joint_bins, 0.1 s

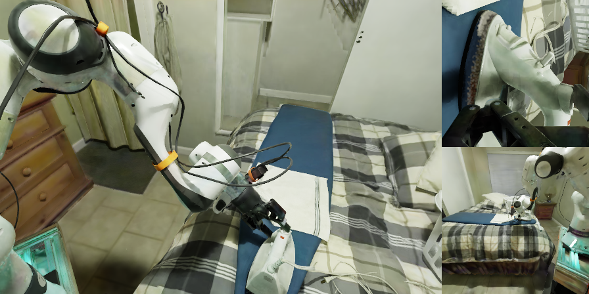R joints 36 45 -50 -121 -79 162 -122, 594 -225 133, 30 -76 -58, 20 -54 82, 73. Camera 214 -405 714, 52 62 -59, 78 -63 2

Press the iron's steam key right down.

128 129 128 128 128 128 129 208
